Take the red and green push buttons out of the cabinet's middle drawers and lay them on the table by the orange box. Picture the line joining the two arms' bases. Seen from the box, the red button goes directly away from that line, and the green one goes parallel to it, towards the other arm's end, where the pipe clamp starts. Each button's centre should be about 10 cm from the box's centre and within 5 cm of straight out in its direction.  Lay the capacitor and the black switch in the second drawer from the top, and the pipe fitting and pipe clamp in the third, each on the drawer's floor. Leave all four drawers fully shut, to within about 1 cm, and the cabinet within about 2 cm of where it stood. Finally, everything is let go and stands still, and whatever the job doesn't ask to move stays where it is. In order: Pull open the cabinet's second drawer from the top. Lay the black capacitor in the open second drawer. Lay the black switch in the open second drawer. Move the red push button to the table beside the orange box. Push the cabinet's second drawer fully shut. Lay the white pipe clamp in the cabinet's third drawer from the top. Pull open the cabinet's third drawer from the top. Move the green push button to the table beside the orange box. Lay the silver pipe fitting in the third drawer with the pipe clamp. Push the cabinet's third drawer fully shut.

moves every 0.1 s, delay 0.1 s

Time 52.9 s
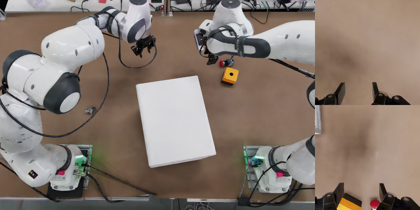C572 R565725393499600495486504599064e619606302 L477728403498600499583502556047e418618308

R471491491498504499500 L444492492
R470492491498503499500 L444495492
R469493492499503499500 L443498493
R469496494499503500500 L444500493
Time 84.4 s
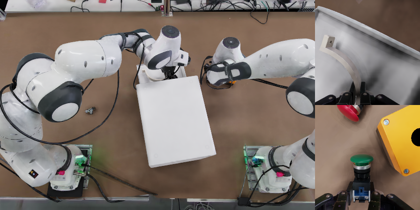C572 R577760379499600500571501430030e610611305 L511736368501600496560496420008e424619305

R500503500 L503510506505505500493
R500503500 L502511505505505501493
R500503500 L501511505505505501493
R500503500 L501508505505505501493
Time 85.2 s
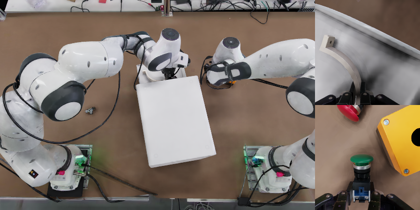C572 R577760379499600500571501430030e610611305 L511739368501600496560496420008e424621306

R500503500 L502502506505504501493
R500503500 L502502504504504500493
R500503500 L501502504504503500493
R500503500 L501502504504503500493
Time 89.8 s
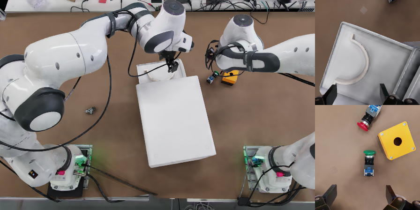C572 R574728381496600500572503431085e623600292 L506703370496600502554504416072e417609297

R509462492500502496500 L458472476496502498500
R509476492500503496500 L455474472496502498500
R510489493500503496500 L453474470496502498500
R510496494500503495500 L452474469496502498500
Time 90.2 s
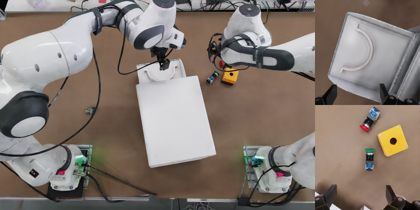C572 R574718381495600500572504431085e628597287 L496695368494600502551505414072e410604292

R510498494500502495500 L453474468496502498500
R509498493500502495500 L454474469496502497500
R509498493500502495500 L454476470496501497500
R509498493500502495500 L454477471497501497500
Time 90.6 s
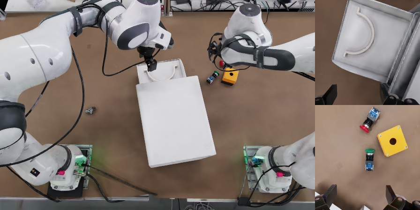C572 R574717381496600501572504431085e628597287 L483688363493600500549504413072e402598283

R509498493500502495500 L455483471497501498500
R509498494500503495500 L456488471497502498500
R510498494499503495500 L458497471497502497500
R508498494500502497500 L459504472497502497500
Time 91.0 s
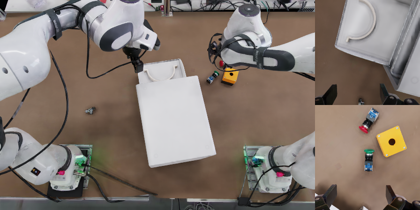C572 R575718381497600501572502431085e628597287 L470684358491600500548504412072e394594275

R507497495500502497500 L461514474497501497500
R507497496500502497500 L463520475498501496500
R506497496500502497500 L465525477498501495500
R506497496500502497500 L466528478499501495500
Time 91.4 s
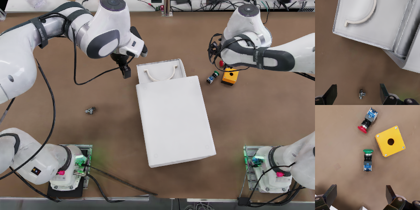C572 R575718381498600500572502431085e628597287 L457688353489599498546503411072e388593268

R506497496500502497500 L466528478499501495500
R506497496500502497500 L466527478499501495500
R506497496500502497500 L466526478500502496500
R505497496 L466525479500502496500
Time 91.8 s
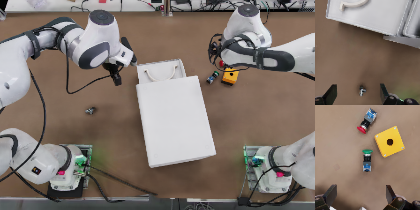C572 R576718380499600500572501430085e628597287 L446698349488599496544502410072e384592264

R503496497 L465525480501501496500
R502496498 L465525481501501496500
R502497498 L464525482501501496500
R501498498 L463525483502502497500
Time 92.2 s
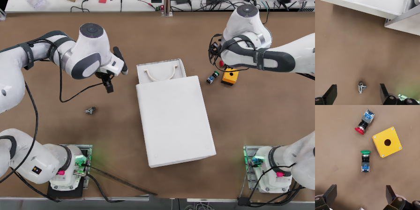C572 R576717380500600500571500430085e628597287 L436708344488599494543500410072e381592260

R501498498 L463525484502502497500
R501498498 L462525484502502498500
R501498498 L461524485503502498500
R501498498 L460524486503502499500
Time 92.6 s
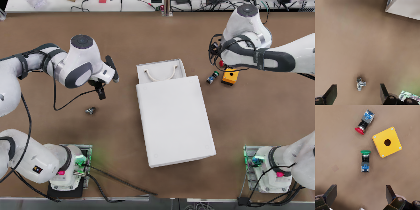C572 R576717380500600500571500430085e628597287 L425717340488599493541498409072e378592257

R501498498 L460524487504502499500
R501499499 L460524487504503499500
L460524487504503499500
L460524487503503499500
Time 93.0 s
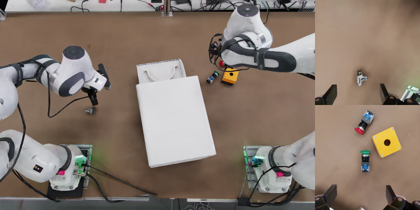C572 R576717380500600500571500430085e628597286 L414727336487599492540498408072e377592255

L461524488503502499500
R501501499 L463524489503502499500
R501501499 L474515493504501499500
L480517495503501499500
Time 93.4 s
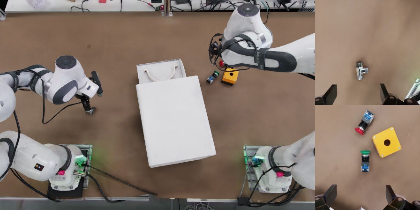C572 R576717380500600500571500430085e628597286 L403735332487599492538498407072e376592255

L485518497503501499500
L487519499503501499500
L489521500
L492521501
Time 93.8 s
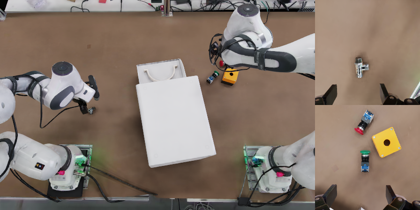C572 R577717380500600500571500430085e628597286 L399740330487599494537499407072e376592256

L495520503
L497517504
L497515504
L497514504
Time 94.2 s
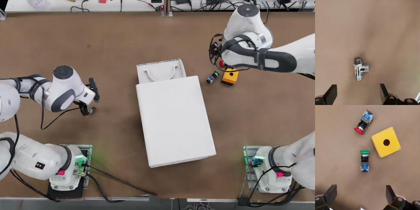C572 R577717379500600500571500430085e629597286 L398745329487599494536499407072e378592261

L497512504
L497512505
L497509505
L497506504
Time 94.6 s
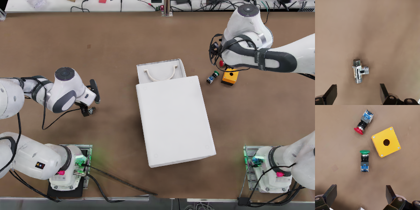C572 R577717379500600500571500430085e629597286 L398748329487599494535499406072e380592265

L498504505
L498502505
L498501505
L498501505
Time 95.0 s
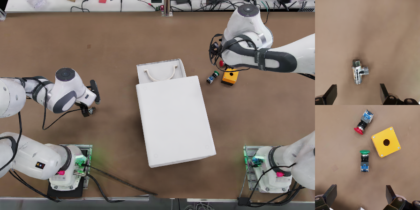C572 R577717379500600500571500430085e629597286 L398749329487599494535499406072e381592266

L498501505
L498501505
L498501505
L499501504
L500502502
hold
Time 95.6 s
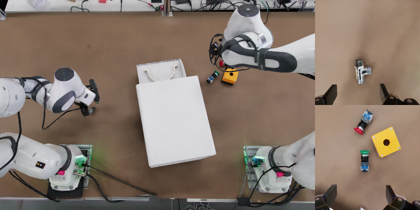C572 R577717379500600500571500430085e629597286 L397749330488599495536500407072e381592266

hold
hold
hold
hold
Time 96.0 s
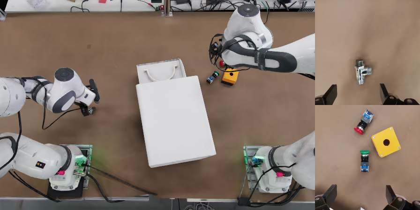C572 R577717379500600500571500430085e629597286 L397749330488599495537500407072e381592267

hold
hold
hold
hold
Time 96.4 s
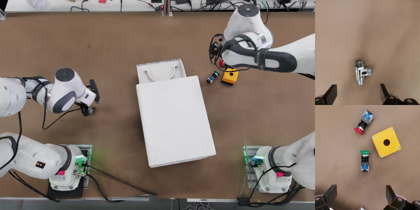C572 R577717379500600500571500430085e629597286 L398750330487599495537500407072e381592267

hold
hold
L502511498
L505523495
L506534494
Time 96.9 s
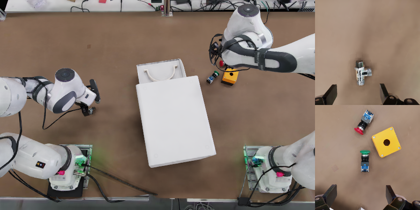C572 R577717379500600500571500430085e629597286 L398750331488599496537501407072e382592269

L505542492
L502537493
L501529496
L500518501
